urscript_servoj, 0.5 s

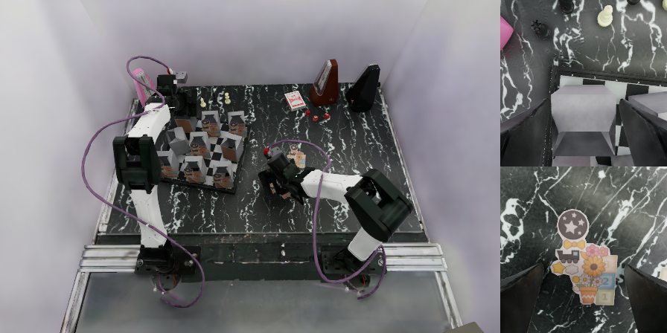R joints 43 96 47 -8 9 15, 274 -76 18, 51 24 -83, 43 -90 0, 88. L joints -1 124 103 -23 2 2, 568 286 110, 71 -5 -70, -8 -100 -1, 75. Camera -157 -3 956, 48 3 -88, 0 -100 -3
servoj([0.7564, 1.6680, 0.8147, -0.1383, 0.1589, 0.2613]) # right
rq_move(2) # right
servoj([-0.0250, 2.1691, 1.7975, -0.4070, 0.0314, 0.0417]) # left
rq_move(39) # left

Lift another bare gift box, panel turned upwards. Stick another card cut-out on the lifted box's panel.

servoj([0.7561, 1.6723, 0.8125, -0.1564, 0.1593, 0.2597]) # right
rq_move(0) # right
servoj([-0.0228, 2.1825, 1.7937, -0.4120, 0.0329, 0.0426]) # left
rq_move(43) # left
